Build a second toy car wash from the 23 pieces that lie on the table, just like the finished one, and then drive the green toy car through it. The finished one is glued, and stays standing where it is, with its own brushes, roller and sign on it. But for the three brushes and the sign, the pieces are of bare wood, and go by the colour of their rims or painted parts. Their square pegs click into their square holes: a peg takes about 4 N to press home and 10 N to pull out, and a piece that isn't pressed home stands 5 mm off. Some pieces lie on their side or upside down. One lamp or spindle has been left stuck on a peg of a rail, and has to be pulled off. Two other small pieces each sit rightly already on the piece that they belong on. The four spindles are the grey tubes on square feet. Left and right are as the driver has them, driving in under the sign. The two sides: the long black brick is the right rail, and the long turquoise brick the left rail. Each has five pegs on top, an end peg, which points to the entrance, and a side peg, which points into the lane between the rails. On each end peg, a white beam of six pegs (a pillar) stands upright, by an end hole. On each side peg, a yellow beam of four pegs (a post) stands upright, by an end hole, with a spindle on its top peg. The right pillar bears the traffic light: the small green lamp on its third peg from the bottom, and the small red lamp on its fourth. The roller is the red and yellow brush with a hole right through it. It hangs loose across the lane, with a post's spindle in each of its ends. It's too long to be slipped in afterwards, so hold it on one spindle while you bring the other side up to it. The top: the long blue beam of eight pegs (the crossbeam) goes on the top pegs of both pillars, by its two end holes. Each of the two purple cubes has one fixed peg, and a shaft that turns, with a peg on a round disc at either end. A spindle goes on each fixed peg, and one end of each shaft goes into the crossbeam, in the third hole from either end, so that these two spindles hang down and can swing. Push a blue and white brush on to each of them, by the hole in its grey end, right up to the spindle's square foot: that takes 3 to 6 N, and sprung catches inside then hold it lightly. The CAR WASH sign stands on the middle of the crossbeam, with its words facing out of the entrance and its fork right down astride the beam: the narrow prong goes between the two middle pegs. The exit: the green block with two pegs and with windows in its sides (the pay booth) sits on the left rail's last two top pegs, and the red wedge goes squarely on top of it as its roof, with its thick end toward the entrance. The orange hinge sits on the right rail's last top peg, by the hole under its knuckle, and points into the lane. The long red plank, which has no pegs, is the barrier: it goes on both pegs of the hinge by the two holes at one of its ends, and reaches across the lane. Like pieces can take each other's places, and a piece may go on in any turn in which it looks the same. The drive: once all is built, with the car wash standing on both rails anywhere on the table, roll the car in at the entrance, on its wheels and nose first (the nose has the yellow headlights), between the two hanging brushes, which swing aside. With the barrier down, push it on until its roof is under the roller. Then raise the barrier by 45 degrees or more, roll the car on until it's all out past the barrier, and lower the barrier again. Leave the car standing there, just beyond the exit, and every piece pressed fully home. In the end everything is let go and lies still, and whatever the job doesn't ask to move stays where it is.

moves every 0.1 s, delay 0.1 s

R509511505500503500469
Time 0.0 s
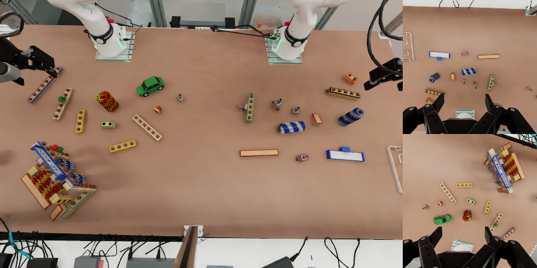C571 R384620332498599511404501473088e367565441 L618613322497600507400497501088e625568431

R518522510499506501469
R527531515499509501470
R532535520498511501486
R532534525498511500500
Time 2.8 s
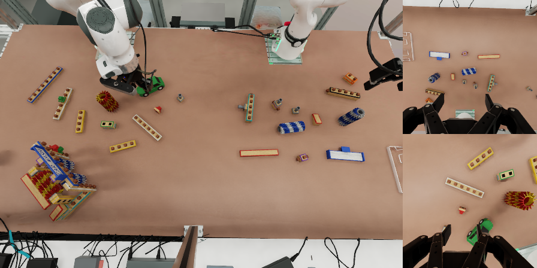C571 R436684363498600504406497535058e374564448 L618613322497600507400497501088e625568431

R532536517499512499500
R532536517499512499500
R531536516499512499500
R531535516498512500500
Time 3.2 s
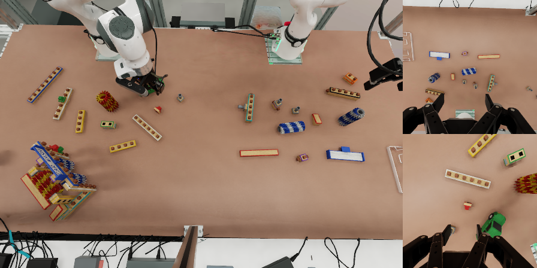C571 R446694369500600504411498546058e379566444 L618613322497600507400497501088e625568431

R521525510498508500500
R522524510498508501500
R524524511498509501500
R529527513498511501500
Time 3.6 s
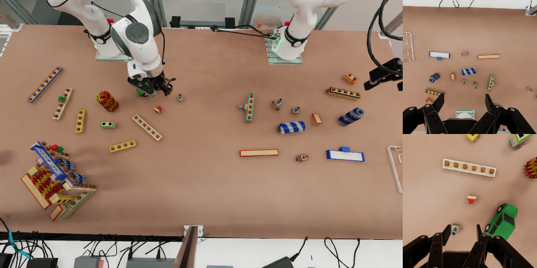C571 R453703373500600503416498554058e383568439 L618613322497600507400497501088e625568431

R535528517498511500500
R538526517498511500500
R536522515498510500500
R529514509498507500500
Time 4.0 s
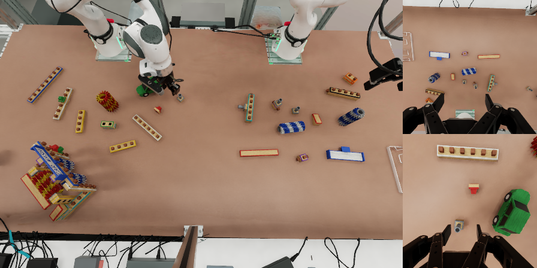C571 R462711380500600502422499562058e388571436 L618613322497600507400497501088e625568431

R524513504498506500500
R519512501498506500500
R517512500498506500500
R515512500499505500500
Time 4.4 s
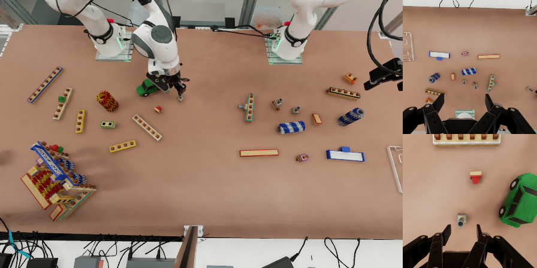C571 R467715383500600501425499566058e392573434 L618613322497600507400497501088e625568431

R512509498499503500500
R509508496
R506508494
R505509494
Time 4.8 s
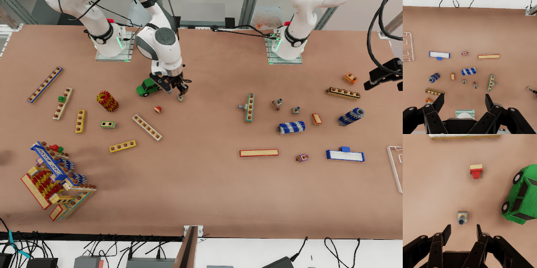C571 R469717384501600502426499567058e394575432 L618613322497600507400497501088e625568431

R504510494
R505510495
R505508495
R505504495
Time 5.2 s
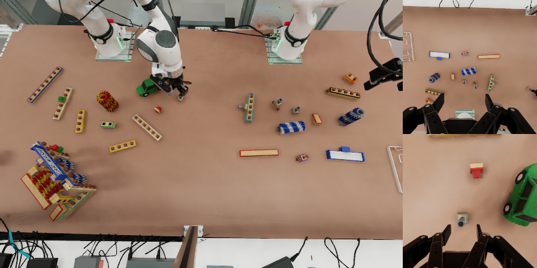C571 R469720384500600502426499567058e395575431 L618613322497600507400497501088e625568431

R505502495
R505500494
R505500495
R504500495
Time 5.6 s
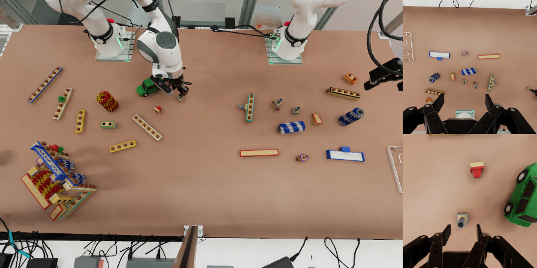C571 R469721383500600502426499568058e395576430 L618613322497600507400497501088e625568431

R504500496
R503501497
R501501498
hold
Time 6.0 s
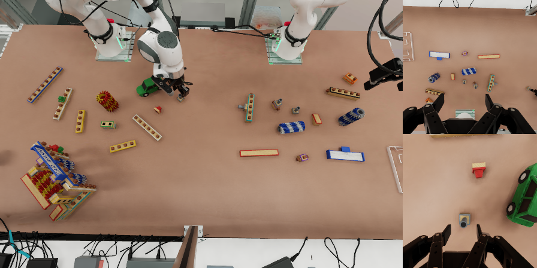C571 R470721382500600500427500568058e396576430 L618613322497600507400497501088e625568431

hold
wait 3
R500507500
R500515499
R500522499
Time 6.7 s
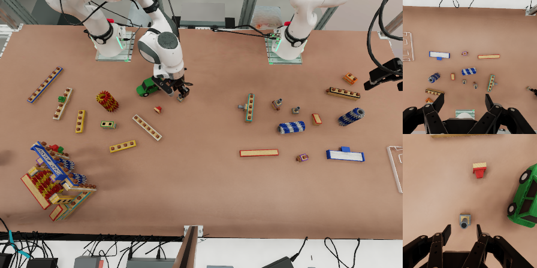C571 R470722382500600500427500568058e397577429 L618613322497600507400497501088e625568431

R501525499
R501520500
R502517499
R502513499
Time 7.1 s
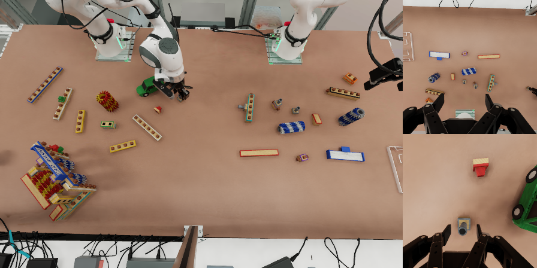C571 R470728382500600501427500568058e399580426 L618613322497600507400497501088e625568431

R502511499
R501509499
R501509500
R501509500
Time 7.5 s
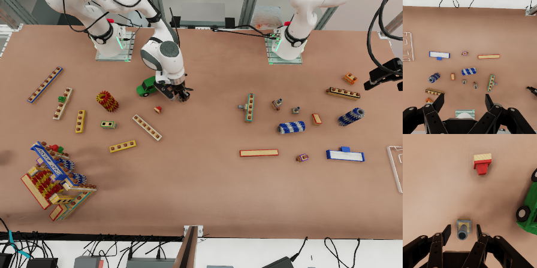C571 R470732382500600501427500568058e401582425 L618613322497600507400497501088e625568431

R501507500
R501507500
R501507499
R500505499
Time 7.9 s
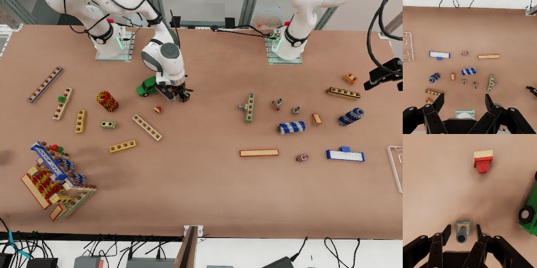C571 R470733382500600501427500568058e401583424 L618613322497600507400497501088e625568431

R500503499
hold
hold
hold
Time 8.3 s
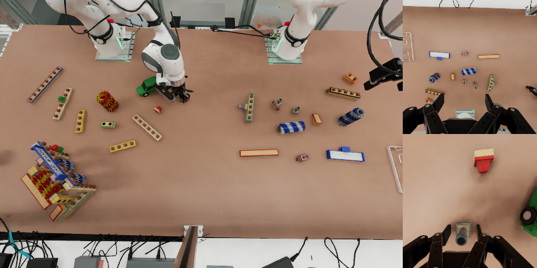C571 R470734382500600501427500568058e402583424 L618613322497600507400497501088e625568431

R500500500500500500460
R500501500500500500460
R500501500500500500460
R500501500500500500460
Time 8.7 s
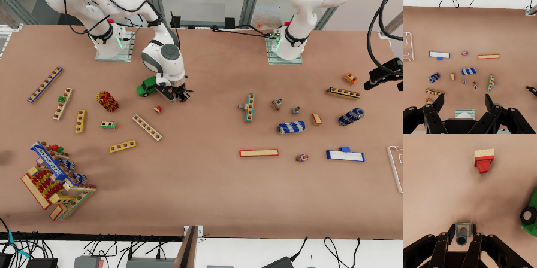C571 R470734382500600500427500568031e402583424 L618613322497600507400497501088e625568431

R500500500500500500469
R500500500500500500469
R500500500500500500469
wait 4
R500484500500501500490
R499468499
R489450489500505500490
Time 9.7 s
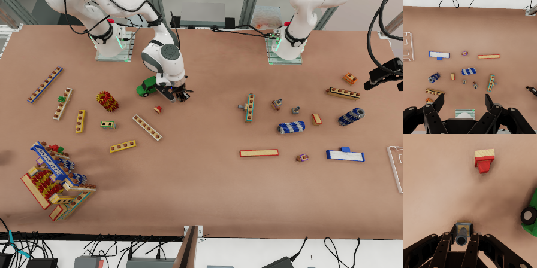C571 R471733381501600500427501568031e401582425 L618613322497600507400497501088e625568431

R477435482500508501490
R464431473501511501490
R454433466502512501490
R452450467502511500490
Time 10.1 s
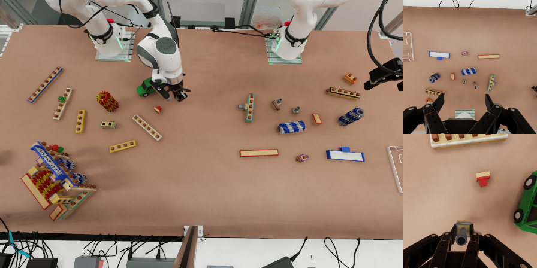C571 R466717372500600498434501575031e395577429 L618613322497600507400497501088e625568431

R453467471503509499490
R457481475503507499490
R469490488504504499490
R470493488504504499490
